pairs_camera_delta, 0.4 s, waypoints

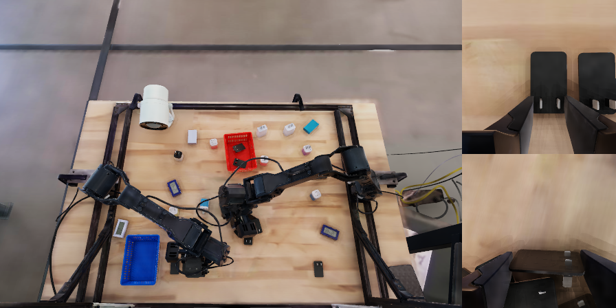R 7 227 1018, -37 59 71, -27 -80 53, 52. L -107 349 959, -1 63 77, -100 -1 0, 23. Camera 1041, 1 -41 -91

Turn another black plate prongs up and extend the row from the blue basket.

R: position x=+1 y=-4 z=-7 rotation rx=-0.1 ry=+0.0 rz=+0.0 grip=-10 | L: position x=+0 y=-19 z=-32 rotation rx=+0.0 ry=-0.1 rz=+0.2 grip=-1
